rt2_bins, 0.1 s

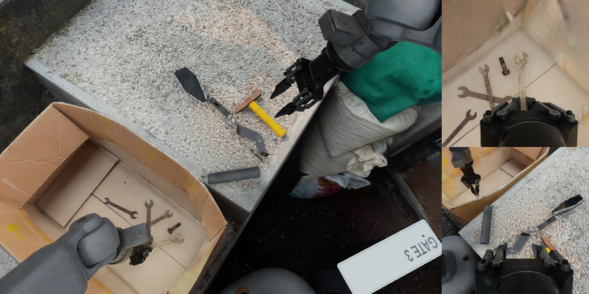R 485 -237 393, 18 48 -86, 93 -36 -1, 45. L 411 173 70, -5 -19 -98, -97 24 0, 12. Camera 254 40 993, 32 -19 -93, -51 -86 0

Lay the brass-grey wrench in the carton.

0 128 128 128 128 128 128 143 127 128 123 128 129 128 255
